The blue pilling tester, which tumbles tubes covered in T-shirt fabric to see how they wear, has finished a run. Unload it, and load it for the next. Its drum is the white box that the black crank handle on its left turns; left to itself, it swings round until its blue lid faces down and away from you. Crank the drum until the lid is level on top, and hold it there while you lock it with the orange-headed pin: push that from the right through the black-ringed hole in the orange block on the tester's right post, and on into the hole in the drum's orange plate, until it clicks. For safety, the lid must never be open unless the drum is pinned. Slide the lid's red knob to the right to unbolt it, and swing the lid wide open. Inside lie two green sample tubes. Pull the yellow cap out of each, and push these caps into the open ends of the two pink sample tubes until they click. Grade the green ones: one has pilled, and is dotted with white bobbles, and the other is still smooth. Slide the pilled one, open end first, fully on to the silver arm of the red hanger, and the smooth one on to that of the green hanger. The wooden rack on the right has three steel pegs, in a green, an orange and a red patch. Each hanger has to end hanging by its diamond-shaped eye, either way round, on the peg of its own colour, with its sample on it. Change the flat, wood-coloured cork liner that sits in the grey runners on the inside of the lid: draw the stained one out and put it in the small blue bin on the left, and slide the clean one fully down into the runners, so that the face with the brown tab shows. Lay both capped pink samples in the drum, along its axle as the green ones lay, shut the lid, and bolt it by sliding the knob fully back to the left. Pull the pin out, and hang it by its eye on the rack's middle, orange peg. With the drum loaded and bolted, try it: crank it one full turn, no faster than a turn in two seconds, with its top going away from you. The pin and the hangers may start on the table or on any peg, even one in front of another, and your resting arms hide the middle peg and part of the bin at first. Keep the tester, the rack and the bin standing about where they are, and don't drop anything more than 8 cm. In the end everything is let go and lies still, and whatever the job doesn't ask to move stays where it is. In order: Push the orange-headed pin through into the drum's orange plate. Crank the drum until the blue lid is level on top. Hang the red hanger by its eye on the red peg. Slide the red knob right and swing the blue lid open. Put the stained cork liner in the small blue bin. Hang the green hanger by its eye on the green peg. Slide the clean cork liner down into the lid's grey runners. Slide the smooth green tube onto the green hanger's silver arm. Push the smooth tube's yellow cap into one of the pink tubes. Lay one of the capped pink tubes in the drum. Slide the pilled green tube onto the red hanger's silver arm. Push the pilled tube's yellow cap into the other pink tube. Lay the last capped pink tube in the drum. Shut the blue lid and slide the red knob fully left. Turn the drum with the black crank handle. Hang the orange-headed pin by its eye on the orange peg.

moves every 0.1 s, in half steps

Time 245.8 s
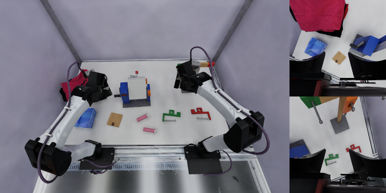C559 R560669365528573562594491468084 L432668350470575559589499546085

R502474538532480517461 L526508514516472461460
R503448579562462533461 L554514531533442425460
R526432587583456534471 L566524537538426403469
R539402591597458527500 L567522540540418395495
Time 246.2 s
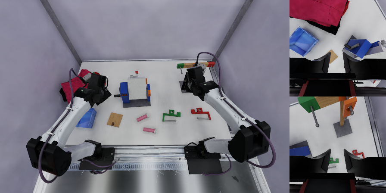C559 R565672369514565575597507476046 L437674351477578559573474563044

R536396580601460511500 L565512541540418395500
R532404570598462497500 L561506544538418394500
R530412560592468487500 L559506543533426401500
R531412552591472480500 L559508543529434408500
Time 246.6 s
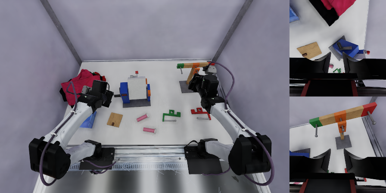C559 R574670376503536593599514492046 L445680354488578561527443578042

R529412542585478478500 L551514548525450428500
R527414537580482475500 L540518552522464444500
R523440535562486476500 L524534553513478466500
R524464533548490478500 L510552549504486482500
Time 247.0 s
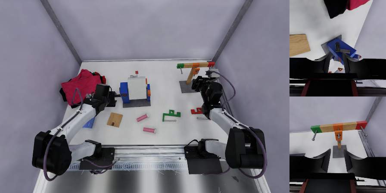C559 R579669381498512599600506501046 L449688358494578563499437578042

R515468544536492484500 L505534537503492488500
R507466556527494488500 L505510527506496492500
R499456546524496491500 L502488521510498493500
R499440535525496494500 L499484517510498493500
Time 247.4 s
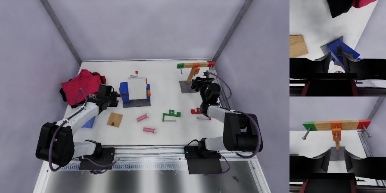C559 R580674386497510599600503503046 L450692361496579562497438579042

R498426523527498495500 L498488514507498494500
R498430519524498496500 L497488512506496496500
R499436517521498497500 L498492508
R500440515520498496500 L500494504
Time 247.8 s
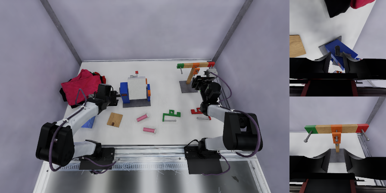C559 R580671387497506600600502503046 L450691362496577563495437577042

R500448513519498498500 L499496502
R498464508512498497500
R499482502507498499500
R500496500
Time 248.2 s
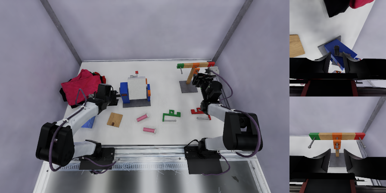C559 R580665389496499600600500504046 L450691362496577564495436577042

hold
hold
R503506499
R503506499
R503506499
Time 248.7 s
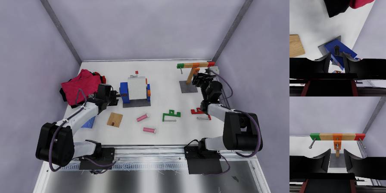C559 R580665389495498600600500505046 L450690362496577564494436577042

R503506499
R503506499
R501506498
R501506498
R501506498
R501506498
R501506498
R501506498
R501504498
R501504498
R499504513 L501506512503500499500
R497502525 L502510519
R498502528 L502510521
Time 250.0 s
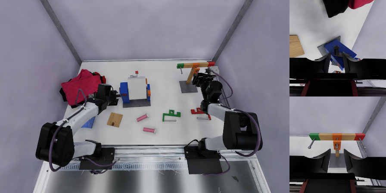C559 R580665390496499600600500504046 L450691363496576565494435576042

R497500534 L500518520
R495498531 L496520518
R495496531 L495522515500500500500
R494494528500498500500 L496522514
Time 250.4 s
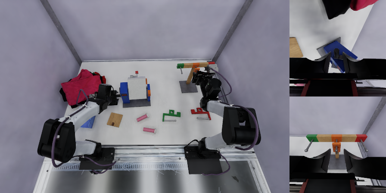C559 R580666393496500600600500504046 L449693364495576564494435576042

R493494525 L499516511
R493496525 L500510509
R492500527 L501506507
R493502521 L499506506
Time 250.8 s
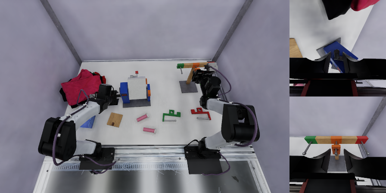C559 R581666396496500600600500504046 L449694365495576565494435576042

R492498516 L499508506
R493494510 L500508504
R493492510 L501504503
R493492510
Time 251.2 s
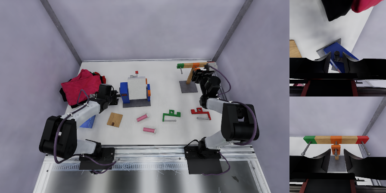C559 R581666396496500600600500504046 L449695366495576564494435576042

R491492509
R494494508
R496498505
R495500502
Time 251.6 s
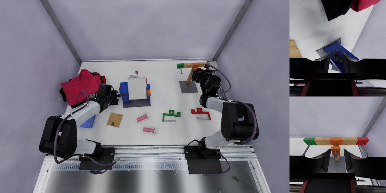C559 R581666397496500600600500504046 L449695366496576565494435576042

R495500502
R496500500
hold
hold
hold
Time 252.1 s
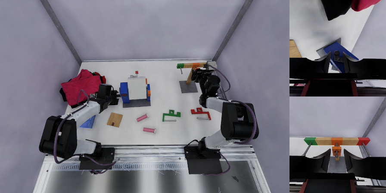C559 R580666398495500600600500505046 L449695366496576565494435576042

R500498500500500500460 L500500500498498499460
R500498500500500500460 L500500500498498499460
R500498500500500500468 L500500500498498499472
R503498499500500500472 L500500500498498499484
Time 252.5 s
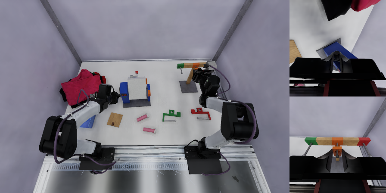C559 R579666398494500600600500506030 L449695366496576565494435576018

R503498499500500500472 L500500500498498499484
R503500499500500500472 L500500500498498499483
R503498499
hold
R501498489 L501506507496500500490
R498498479 L500512513
R498496475 L500516524494500499490
R499492469503500499490 L500516529494502499490
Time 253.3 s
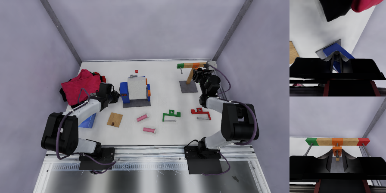C559 R579664397494499600600500506030 L449696368496578563494437578018

R500498471 L499512535494502499490
R499508478 L498510537
R500512485 L498502537
R500514487 L498498537
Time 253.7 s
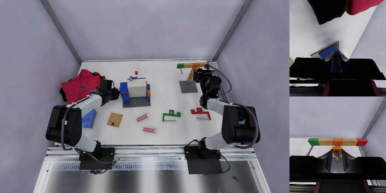C559 R579663396494498600600500506030 L449697374496579561494439579018

R500514487 L497492536
R500514487 L498486539502500501490
R500510487 L498478539504500500490
R502500492 L498472539508500502490
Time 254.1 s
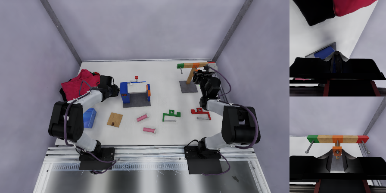C559 R579665394495500600600500505030 L448696378496580560494440580018

R500494496 L497466536511500501490
R500496500 L497460536515500500490
L496460531515500500490
L496454531517500501490
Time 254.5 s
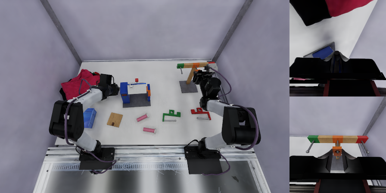C559 R579665394495499600600500505030 L448695379496580560494440580018

L497448534520500500490
L497444534522500501490
L497442534522500501490
L497436534523500502490
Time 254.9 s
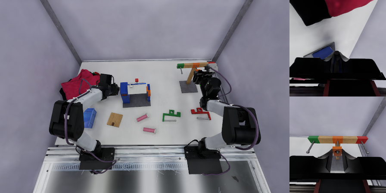C559 R579664394495498600600500505030 L448695379496580560494440580018

L497430534526500501490
L497426534526500501490
L497426534526500501490
L497426534526500501490
L497426534526500501490
L497426534526500501490
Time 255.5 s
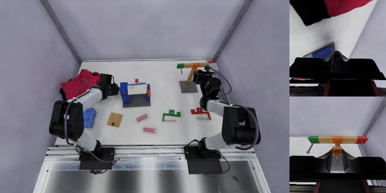C559 R579664394495498600600500505030 L448694380495580560494439579018

L498430532526500501490
L499438526523500502490
L502460514515502500490
L504496506
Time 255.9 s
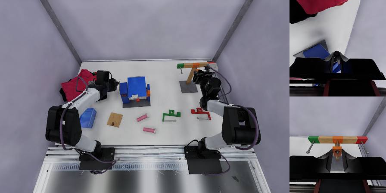C559 R579664394495498600600500505030 L447683383495571570495430571018

L504524506
L502530505
L503526503
L504520502
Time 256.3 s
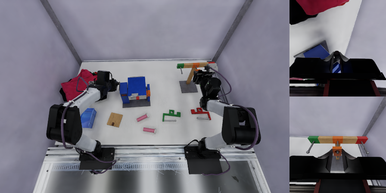C559 R579664394495498600600500505030 L447685384495572569495431572018

L502510501
L502504501
hold
hold
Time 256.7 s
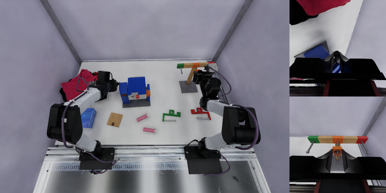C559 R579665394495499600600500505030 L447686384495573568495432573018

hold
hold
hold
hold
hold
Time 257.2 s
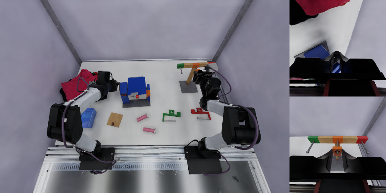C559 R579665394495499600600500505030 L447686384495573568495431573018

hold
R502498496
R502496490
R502496486
R503496479500502500490
R504496478
R505496474
R505498474
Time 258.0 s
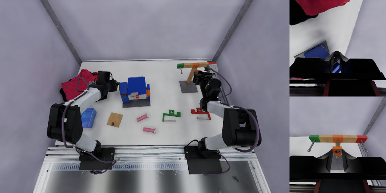C559 R579665392495498600600500505030 L447686384495573569495431572018

R504498478
R506498483
R506498487
R505500489
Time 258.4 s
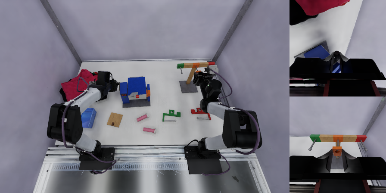C559 R579664391495498600600500505030 L447686384495573569495431572018

R505502489
R505502489
R505500489
R505500494
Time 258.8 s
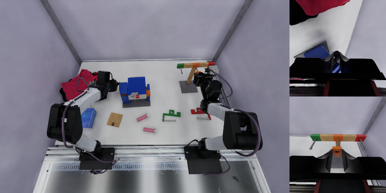C559 R579664390495498600600500505030 L447686384495573569495431572018

R505502498
R503504499
R502504501
hold
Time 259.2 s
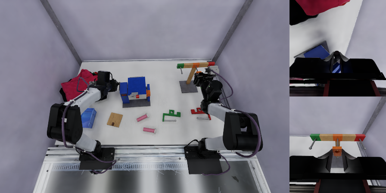C559 R580664389495498600600500505030 L447686384495573569495431572018

hold
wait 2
R498504481500500504490
R496508461498500510490
R472516452494506552490
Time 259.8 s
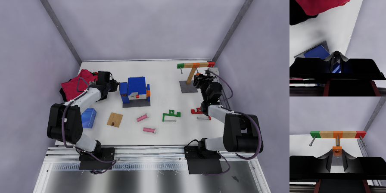C559 R580666386495501600600502505030 L447686384495573569495431572018

R449510457492512593490
R422518468489514618490
R403534473486512626490
R402540474485514628490
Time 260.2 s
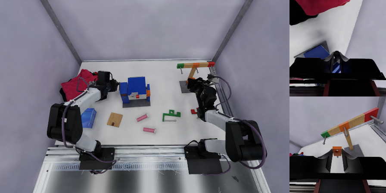C559 R567669380497504600588548500030 L447686384495573569495431572018

R406534474488516627490
R407530477491520628490
R407530477493522629490
R401534476493524625490
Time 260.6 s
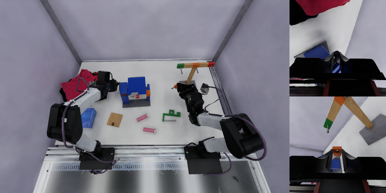C559 R550676375497513599549586490030 L447686384495573569495431572018

R400536474492526617490
R400536474493522596490
R402536474494520574490
R414512487501514551490
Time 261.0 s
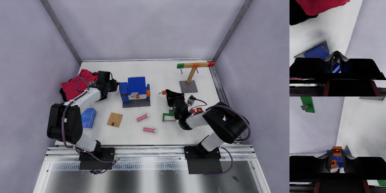C559 R532687368496523597513597478030 L447686384495573569495431572018

R419488500506510536490
R447466511511508525490
R470466513509508518490
R490480508506508511490
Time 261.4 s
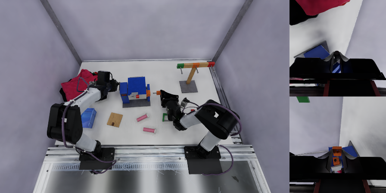C559 R525686368495521598502598480030 L447686384495573569495431572018

R492486507504506506490
R490488507504504506490
R488488508505502504490
R489490506
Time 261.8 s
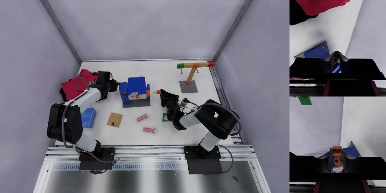C559 R525685369497519598500598481030 L447686384495573569495431572018

R492494503
R496496500
hold
hold
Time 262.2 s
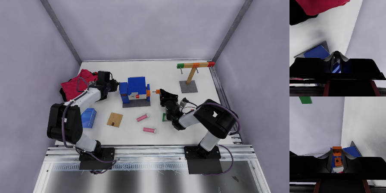C559 R524684369497518598499598482030 L447686384495573569495431572018

hold
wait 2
R496500498
R493498497500498500490
R489498495
